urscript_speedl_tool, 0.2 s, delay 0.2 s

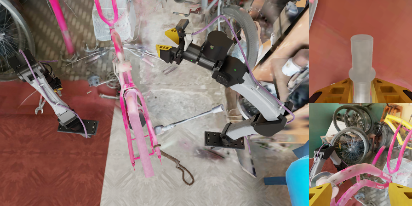R 39 514 456, -87 2 50, 50 0 87, 59. L -624 1144 592, -2 100 5, 87 -1 49, 16. Camera 1221, 2 92 40, 100 -2 0

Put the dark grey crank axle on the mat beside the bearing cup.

speedl(in_tool([0.000, 0.002, -0.002, 0.00, 0.00, 0.00]), a=5) # right
rq_move(92) # right
speedl(in_tool([0.006, 0.000, 0.065, 0.00, 0.03, 0.00]), a=5) # left
rq_move(255) # left
